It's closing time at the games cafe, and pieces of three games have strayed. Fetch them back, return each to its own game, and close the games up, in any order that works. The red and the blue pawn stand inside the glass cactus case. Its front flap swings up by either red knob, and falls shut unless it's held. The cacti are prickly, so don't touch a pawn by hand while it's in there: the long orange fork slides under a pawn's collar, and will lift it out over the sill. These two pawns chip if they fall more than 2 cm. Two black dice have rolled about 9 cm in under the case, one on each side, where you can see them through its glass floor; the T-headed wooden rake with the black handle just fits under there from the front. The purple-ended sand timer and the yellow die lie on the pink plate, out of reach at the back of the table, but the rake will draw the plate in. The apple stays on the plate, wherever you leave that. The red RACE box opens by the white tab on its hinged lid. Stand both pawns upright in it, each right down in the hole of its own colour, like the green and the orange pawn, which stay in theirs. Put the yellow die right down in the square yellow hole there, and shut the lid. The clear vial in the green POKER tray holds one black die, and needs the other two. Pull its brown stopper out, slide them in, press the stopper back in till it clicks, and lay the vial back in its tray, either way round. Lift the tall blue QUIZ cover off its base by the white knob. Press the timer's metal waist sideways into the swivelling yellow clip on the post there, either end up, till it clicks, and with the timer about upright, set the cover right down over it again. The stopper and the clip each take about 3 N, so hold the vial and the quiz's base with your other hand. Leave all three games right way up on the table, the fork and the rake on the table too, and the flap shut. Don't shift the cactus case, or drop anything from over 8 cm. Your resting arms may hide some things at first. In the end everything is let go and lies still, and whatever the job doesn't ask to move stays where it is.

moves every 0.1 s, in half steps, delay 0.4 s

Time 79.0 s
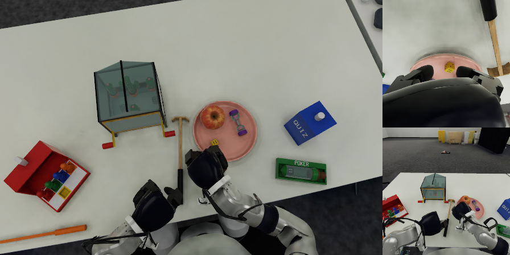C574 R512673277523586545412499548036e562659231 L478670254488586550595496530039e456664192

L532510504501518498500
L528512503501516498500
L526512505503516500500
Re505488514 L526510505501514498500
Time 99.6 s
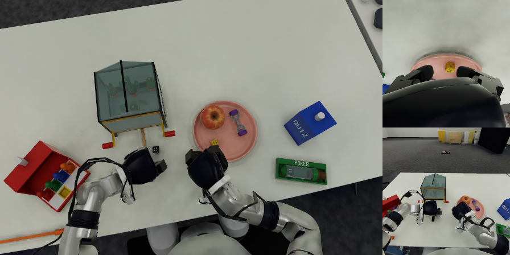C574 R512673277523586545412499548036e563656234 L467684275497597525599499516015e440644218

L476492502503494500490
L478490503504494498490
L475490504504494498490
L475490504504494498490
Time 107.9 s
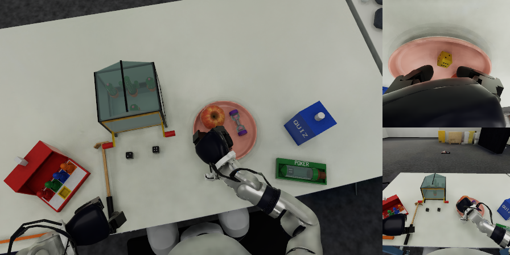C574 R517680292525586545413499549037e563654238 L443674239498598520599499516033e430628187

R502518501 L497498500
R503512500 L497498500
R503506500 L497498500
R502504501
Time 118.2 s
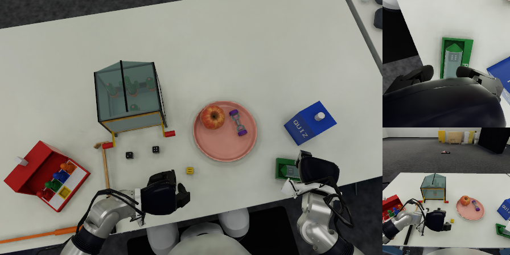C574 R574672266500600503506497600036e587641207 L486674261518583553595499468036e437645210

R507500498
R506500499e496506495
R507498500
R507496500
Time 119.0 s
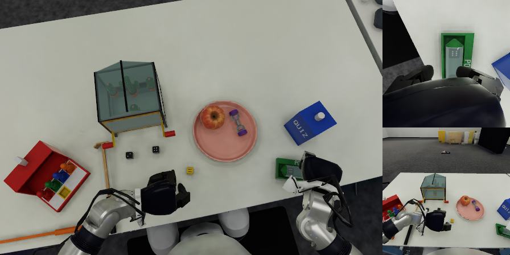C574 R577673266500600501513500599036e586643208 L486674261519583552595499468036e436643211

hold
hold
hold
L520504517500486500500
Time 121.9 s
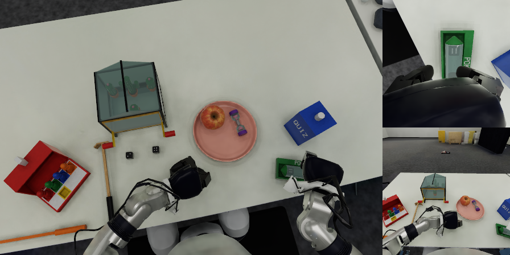C574 R577673266501600501514499599036e586643208 L498686271504583555600499495036e448654217

hold
L502500501500500500462
L500500500500500500462
L500500500500500500476
L500500500500500500486
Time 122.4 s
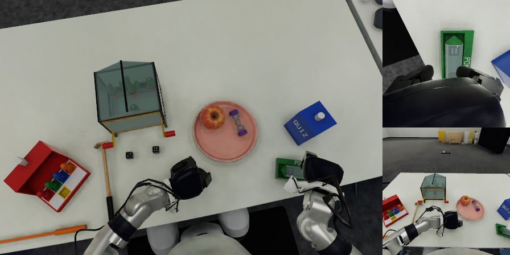C574 R577673266501600501514499599036e586643208 L499685271504583555600498495036e448654217

L497500500500500500486
L499500502500500500486
L497474500
L496446499
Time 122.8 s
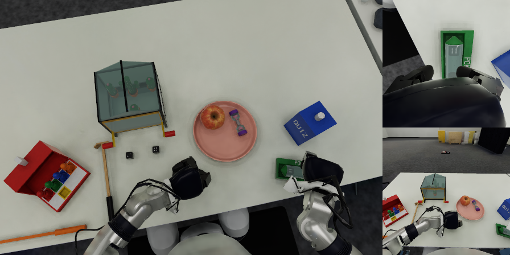C574 R577673266501600501514499599036e586643208 L499685271505583555600498494018e448654217

L472442507500490500490
L451454516498482499490
L437468521498478499490
L432476522500478497490
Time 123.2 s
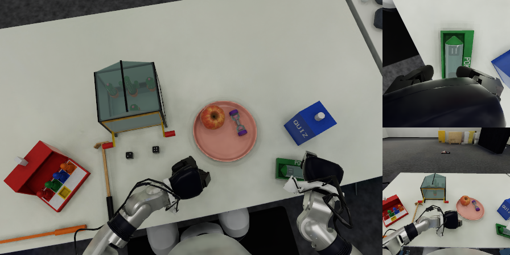C574 R577673266501600501514499599036e586643208 L499683271504583556600499494018e447653217

L426482523500476497490
L422486525500474497490
L445490517500480497490
L443492510500480497490
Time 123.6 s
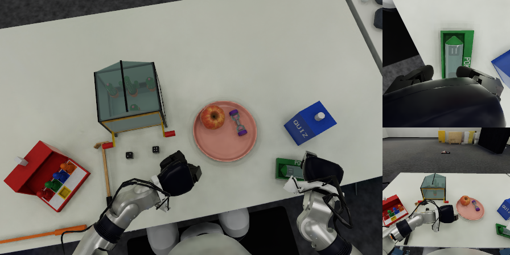C574 R577673266501600501514499599036e586643208 L490676274498583556600500504018e443649216

L431494506500478497490
L415494504500474497490
L442492504502480497490
L441492499502480497490
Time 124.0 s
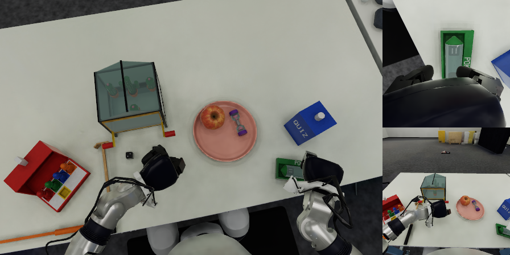C574 R577673266501600501514499599036e586643208 L479674277491583555599500516018e439647214

L430494493501478498490
L416494490501474498490
L441494496502482497490
L439492495502480497490
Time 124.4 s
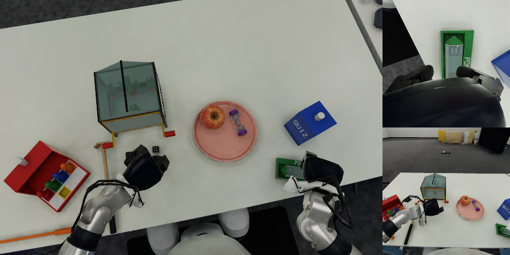C574 R577673266501600501514499599036e586643208 L467674277485583553596500528018e436644209

L427494491501478498490
L412494488501472498490
L438492494503480500490
L438492494503480500490
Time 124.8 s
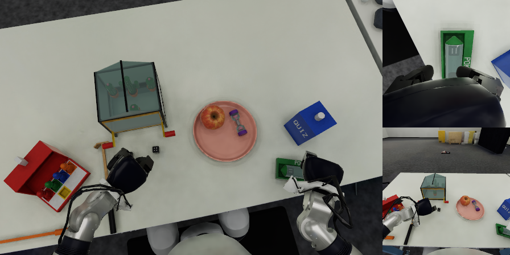C574 R577673266501600501514499599036e586643208 L456674275479583551592499538018e434642204

L426494490503478500490
L409494485501472498490
L434494491501480498490
L436492485503478500490
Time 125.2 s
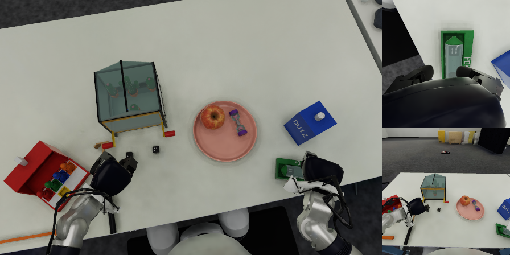C574 R577673266501600501514499599036e586643208 L445674273474584548587499549018e433640201

L427494474502476501490
L412492468502472501490
L437490481503480500490
L440490473503478500490
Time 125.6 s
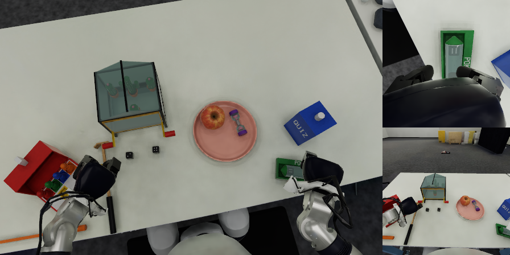C574 R577673266501600501514499599036e586643208 L434674271469584545581499559018e432638198

L437492461503476500490
L432492455503474502490
L447488468504480501490
L454494478504482501490
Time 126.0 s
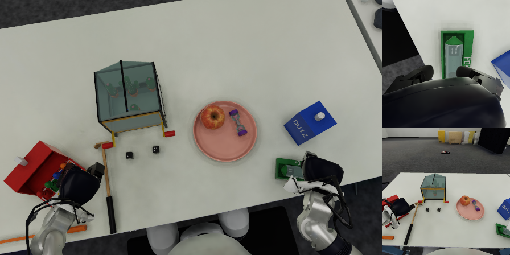C574 R577673266501600501514499599036e586643208 L424674266464584540574499568018e431636194

L456504485503484502490
L459508485502486504490
L463510486500488503490
L469510485499490502490
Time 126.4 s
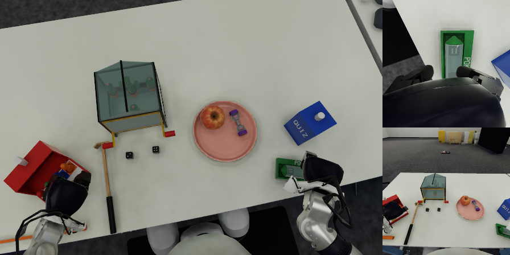C574 R577673266501600501514499599036e586643208 L416675259460584536565499576018e431634190

L472512487499490502490
L476508489500492503490
L474506488499492504490
L474504488499492504490
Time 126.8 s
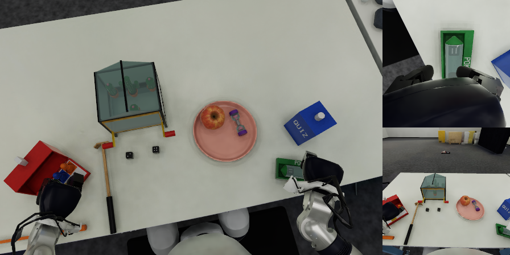C574 R577673266501600501514499599036e586643208 L411676258458584535560497580018e431635190

L478504489499494502490
L483502493
L488500493
L489500494
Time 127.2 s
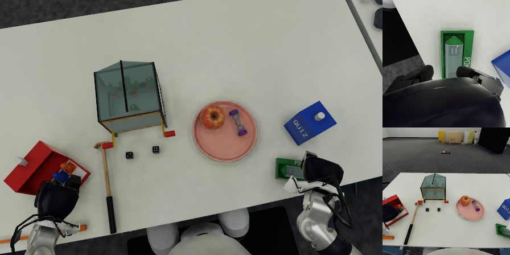C574 R577673266501600501514499599036e586643208 L409678256457584533558497582018e431636190

L489498494
L489498494
L491498496
L492498497
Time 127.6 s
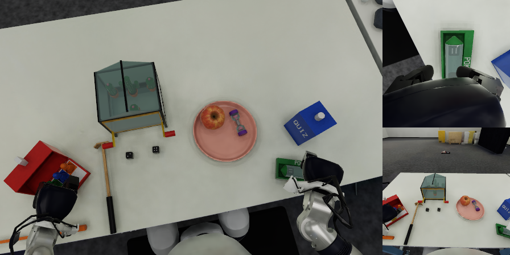C574 R577673266501600501514499599036e586643208 L408679256457584533557497582018e431636190

L495498496
hold
hold
hold
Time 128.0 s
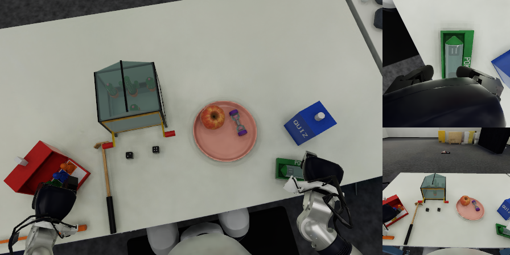C574 R577673266501600501514499599036e586643208 L407679256456584532556498583018e431636190

hold
L500502500
L500506500
L502508501
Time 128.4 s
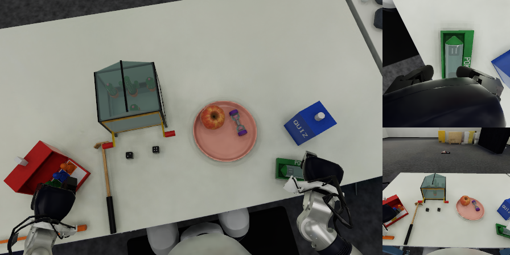C574 R577673266501600501514499599036e586643208 L406679255456584532556498583018e431636190

L503510500
L503512500
L502514501
L502516501
L502516501
L502516501
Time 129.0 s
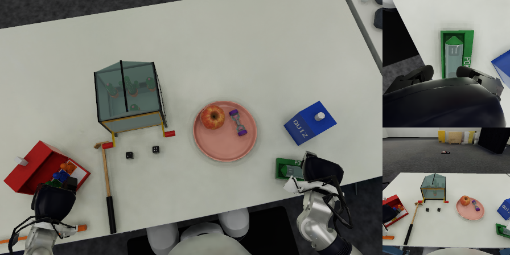C574 R577673266501600501514499599036e586643208 L406679255455583532556498583018e432636190

L503516500
L503510500
L503508500
L503508500
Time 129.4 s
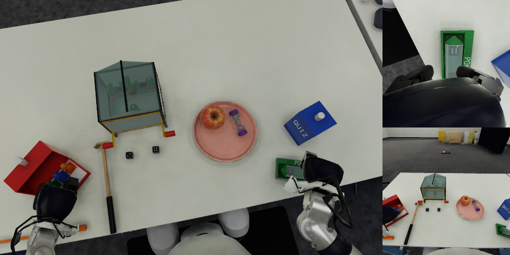C574 R577673266501600501514499599036e586643208 L406682255455583532556498583018e432638190

L503508500
L503508500
L504508498
L502508497
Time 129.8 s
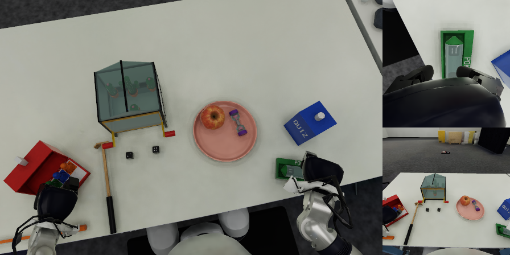C574 R577673266501600501514499599036e586643208 L406682255455583533556498583018e432638191

L502508497
L502508497
L502506497
L502506497
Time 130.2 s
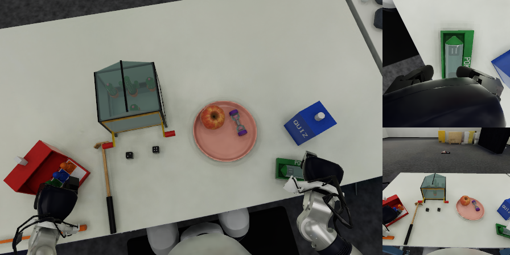C574 R577673266501600501514499599036e586643208 L406682256455583533556497583018e432638191

L502506497
L502506497
L502506497
L502506497
L502506497497500500517
L502506497497500500517
L502506497498500499514
L502498501503500500509
L502498501501500498507
L502498501500500500506
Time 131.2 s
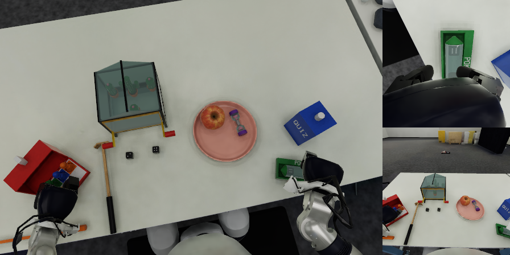C574 R577673266501600501514499599036e586643208 L406683256455583532556498583019e432638191

L502498501500500500506
L502498501500500500506
L502498501500500500505
L500498500500500500505
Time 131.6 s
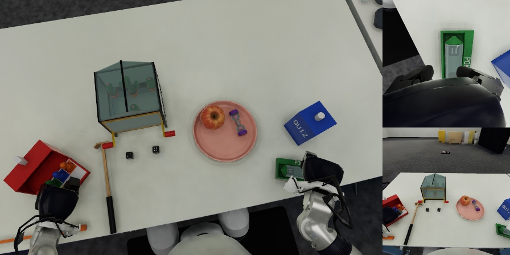C574 R577673266501600501514499599036e586643208 L406683255455583532556499583023e432639191

L510478493500500500505
L523458485500500500505
L526428489505494496505
L520408500509486494505
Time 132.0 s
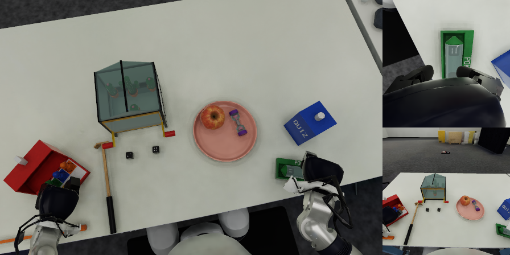C574 R577673266501600501514499599036e586643208 L407683255455583532556499583024e432638190

L507410515514476488505
L493420522516466485505
L483434523516460482505
L479440519513458482505
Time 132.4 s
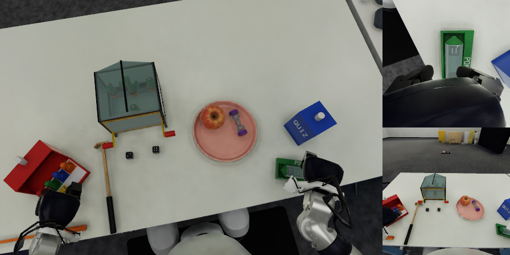C574 R577673266501600501514499599036e586643208 L410677251455585528554501584024e432633185

L477446518513460482500
L474450518513460482500
L471456519512458484500
L469462519510458483500
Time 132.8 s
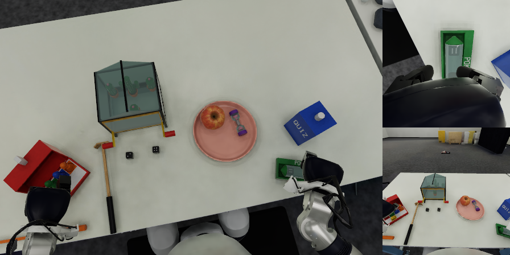C574 R577673266501600501514499599036e586643208 L410665254459588524534490594025e431628184

L466472519510458483500
L464482518509458482500
L460488518509456482500
L459492519507456480500
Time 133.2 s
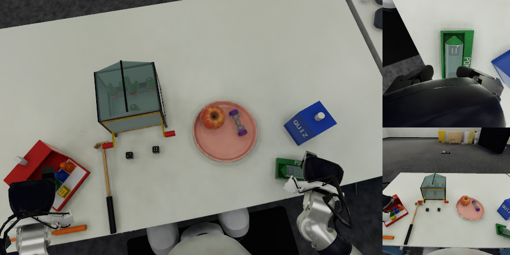C574 R577673266501600501514499599036e586643208 L407659257464591521513483598025e431629186

L456496520506456482500
L453496520506456482500
L451498519505456484500
L453498517506456485500
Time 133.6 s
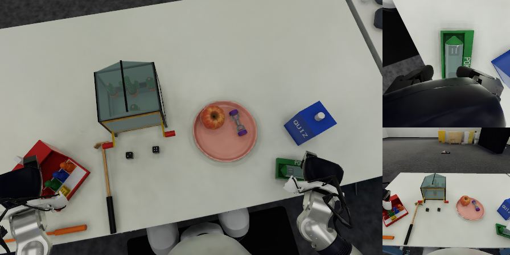C574 R577673266501600501514499599036e586643208 L402655262471594519488477597025e430633193

L465498507503470492500
L472498504501478496500
L477494508501480496500
L476492512504478495500
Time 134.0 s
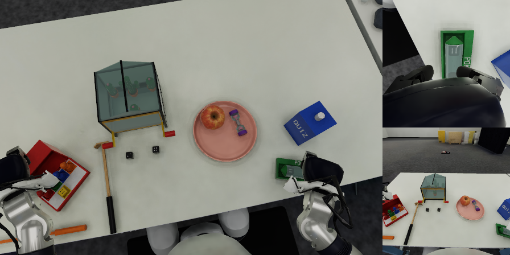C574 R577673266501600501514499599036e586643208 L396655267480596517462476589025e431636203

L476494509504478495500
L482494504501486498500
L484496505501486498500
L484496508501486498500
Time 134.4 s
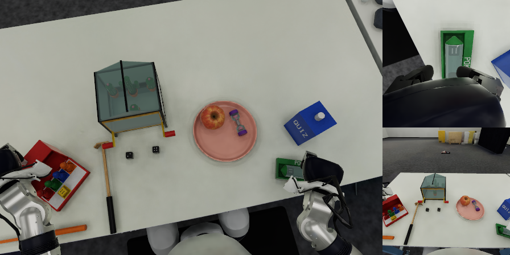C574 R577673266501600501514499599036e586643208 L392656269484597516449478583025e433636210

L486494509503486500500
L482494507503486500500
L484494508503486500500
L486494509503486500500
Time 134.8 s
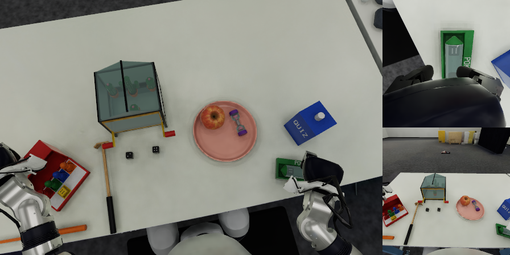C574 R577673266501600501514499599036e586643208 L390657270487598516440480578025e434635214

L489494504500492503500
L493492502
L495488504498500506500
L496486505500500507500
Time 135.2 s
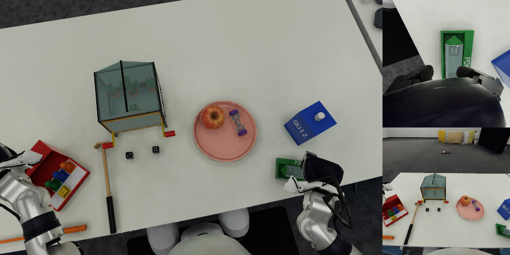C574 R577673266501600501514499599036e586643208 L388657272490598517433481572025e435634219

L498486506500500507500
L500486507500502507500
L499490504
L499492504
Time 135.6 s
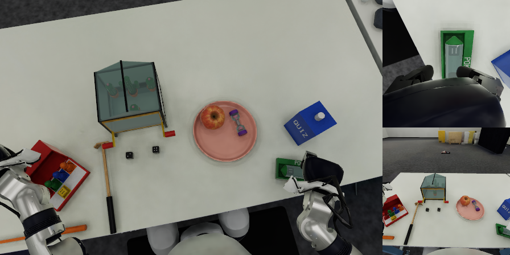C574 R577673266501600501514499599036e586643208 L387658272491598516431482570025e436633221

L499494502
hold
hold
hold
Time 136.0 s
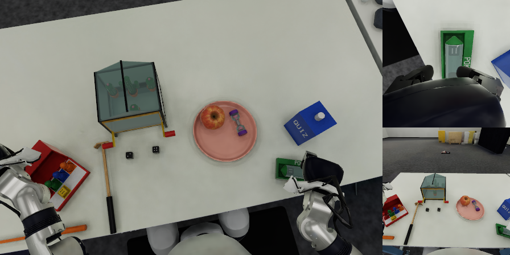C574 R577673266501600501514499599036e586643208 L387657272489598516432481570025e436633221

L485500479
L474500464
L472500460
L487500478
L490500483
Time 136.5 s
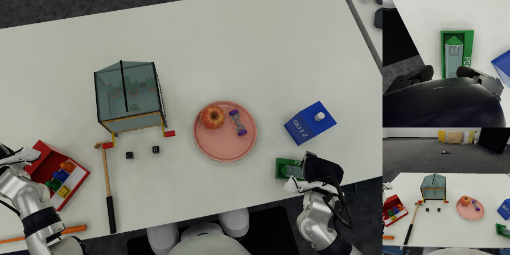C574 R577673266501600501514499599036e586643208 L386656272488598516432480570025e436633221

L489500482
L487500478
L490500483
L491500486
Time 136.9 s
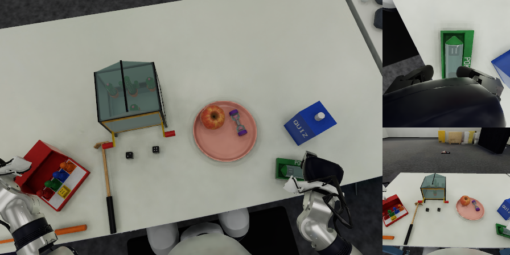C574 R577673266501600501514499599036e586643208 L382656266487598515432480571025e434633216

L491500486
L489500484
L489502482
L492502487
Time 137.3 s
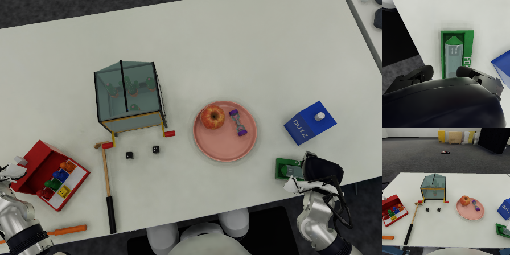C574 R577673266501600501514499599036e586643208 L380656263487598515432480571025e433633214

L496502492
L498500496
L498500496
L498500496
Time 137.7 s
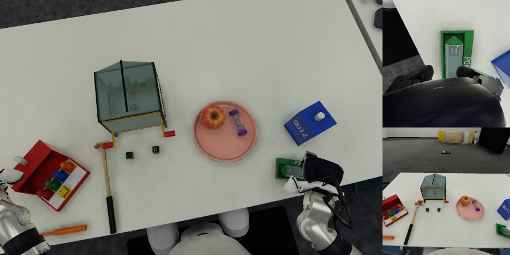C574 R577673266501600501514499599036e586643208 L379656261487598515433480571025e432633212

L498502496
hold
hold
hold
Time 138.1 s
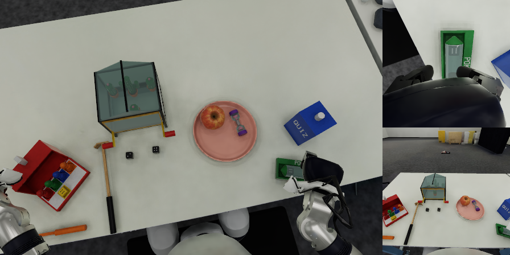C574 R577673266501600501514499599036e586643208 L379656260487598515433480571025e432633212

hold
R506508512502498514500 L500500500500500500540
R513516522504498525500 L500500500500500500540
R514526525503498530500 L500500500500500500540
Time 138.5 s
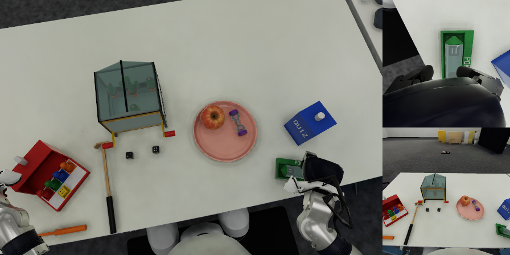C574 R577673266501600501514499599036e586643207 L379656260488598516432480571025e432633212

R512530524504498525500 L500500500500500500533
R507532515502500514500 L509516514500500500525
R503530510502500507500 L519530529500498500517
R499528504 L526540539500498500512
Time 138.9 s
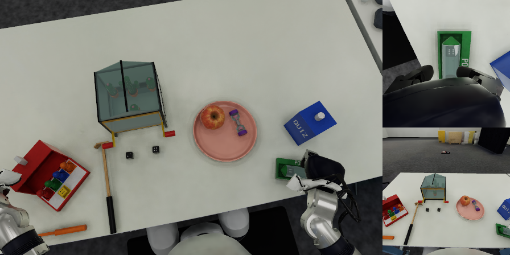C574 R578675268492600502513499599036e585645206 L378656260488598516432480571049e432633212

R496532502 L525540541499498502509
R496520502 L525540541499498502507
R498508503 L526540539498498503506
R497504500 L525530523498500503505
